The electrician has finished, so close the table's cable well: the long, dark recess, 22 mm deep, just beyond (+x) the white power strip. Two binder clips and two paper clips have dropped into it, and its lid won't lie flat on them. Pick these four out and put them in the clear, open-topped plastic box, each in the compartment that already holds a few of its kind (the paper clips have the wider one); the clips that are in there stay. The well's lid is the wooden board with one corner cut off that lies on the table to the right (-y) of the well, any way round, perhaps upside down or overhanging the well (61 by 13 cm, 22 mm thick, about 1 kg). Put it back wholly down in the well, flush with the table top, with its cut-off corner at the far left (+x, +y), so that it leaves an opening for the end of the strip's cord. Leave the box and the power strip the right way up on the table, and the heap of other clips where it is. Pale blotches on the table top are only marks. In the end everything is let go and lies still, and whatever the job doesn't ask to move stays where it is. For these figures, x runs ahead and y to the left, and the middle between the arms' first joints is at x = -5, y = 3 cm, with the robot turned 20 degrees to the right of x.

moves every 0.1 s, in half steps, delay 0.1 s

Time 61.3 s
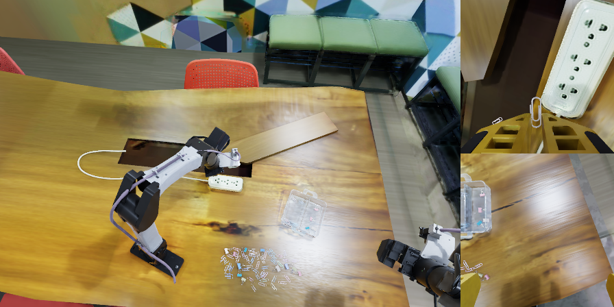C560 R612669269520589540589500454094 L489720362515595528516525405006

L575506461501510496494
L554506473499506498494
L558506478499504498494
L565506475499506498494
L581506465499510496494
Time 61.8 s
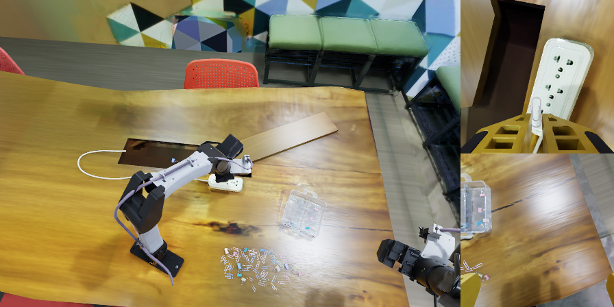C560 R612669269520589540589500454094 L501720355519594527510525404006

L557508474499506498494
L557508474499506498494
L564506471499506498494
L580506463499510498494
L558508471499506498494
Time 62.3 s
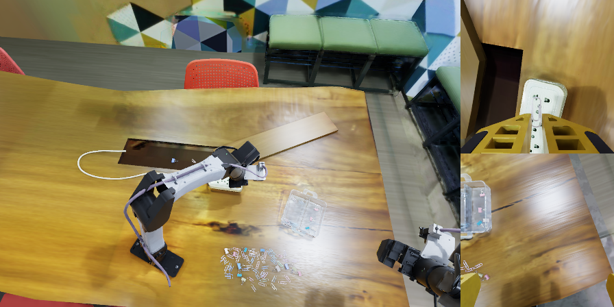C560 R612669269520589540589500454094 L515720349523594525502525403006

L554510473497506499494
L560510471497508499494
L578510462497510499494
L556512468496508501494
L555512468496508501494
